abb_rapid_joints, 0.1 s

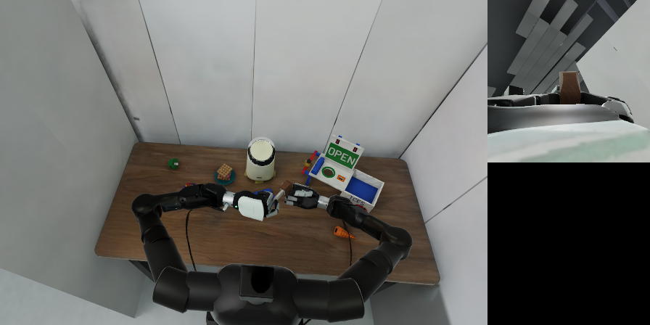R joints -46 -50 73 9 104 6 40, 392 -104 226, -26 55 79, 64 71 -29, 23, tips -42 134 169, -41 182 164, -32 123 100, -54 126 97, -74 129 93. L joints -60 43 -70 -17 91 -2 33, 344 -57 236, 59 -69 -43, -66 -71 25, 7, tips 9 139 174, 12 167 171, 16 127 110, 35 129 106, 53 131 102. Camera -137 25 1165, 57 4 -82, 6 -100 0
T_ROB_R: MoveAbsJ [-46.0,-50.4,72.5,8.6,104.3,5.6,39.9], vmax, fine, tool0;
T_ROB_R: g_MoveTo 23.1;
T_ROB_R: Set_thumb [-41.7,134.1,168.7];
T_ROB_R: Set_index [-40.8,182.0,163.7];
T_ROB_R: Set_middle [-32.2,122.7,99.6];
T_ROB_R: Set_ring [-54.0,126.1,97.3];
T_ROB_R: Set_little [-73.6,128.9,93.4];
T_ROB_L: MoveAbsJ [-59.5,42.9,-69.7,-17.0,91.1,-2.2,32.8], vmax, fine, tool0;
T_ROB_L: g_MoveTo 6.9;
T_ROB_L: Set_thumb [8.8,139.3,174.3];
T_ROB_L: Set_index [12.0,167.5,171.0];
T_ROB_L: Set_middle [16.4,127.0,109.6];
T_ROB_L: Set_ring [34.7,129.2,105.9];
T_ROB_L: Set_little [52.8,130.6,102.2];

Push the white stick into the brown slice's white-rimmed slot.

T_ROB_R: MoveAbsJ [-46.2,-50.1,72.6,9.0,104.3,6.0,40.8], vmax, fine, tool0;
T_ROB_R: g_MoveTo 0.0;
T_ROB_R: Set_thumb [-41.8,133.4,168.9];
T_ROB_R: Set_index [-40.7,181.3,163.6];
T_ROB_R: Set_middle [-32.2,122.7,99.4];
T_ROB_L: MoveAbsJ [-60.4,42.1,-69.7,-15.8,90.4,-2.9,32.8], vmax, fine, tool0;
T_ROB_L: g_MoveTo 0.0;
T_ROB_L: Set_thumb [8.9,138.8,174.5];
